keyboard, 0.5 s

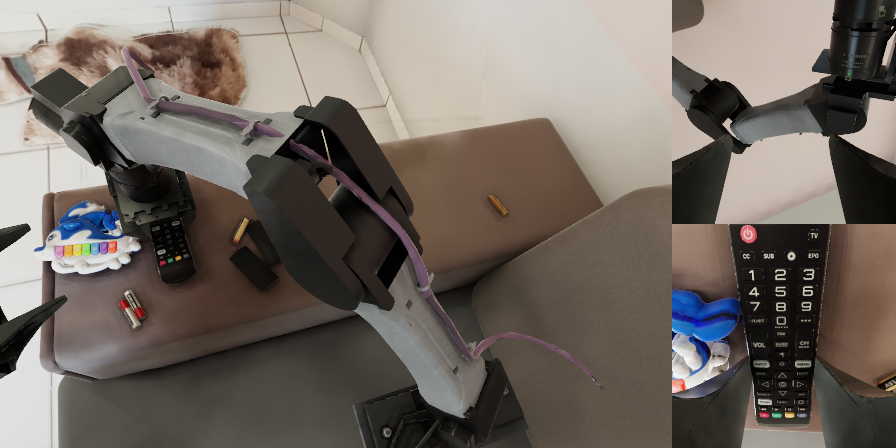R -164 564 257, -7 99 16, 92 0 38, 44. L -217 385 125, 78 17 60, -57 -19 80, 72. Camera 586, 14 89 44, 99 -16 0

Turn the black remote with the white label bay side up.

R> d3 r71 s5 k2 q9 j4 x44 L> x1
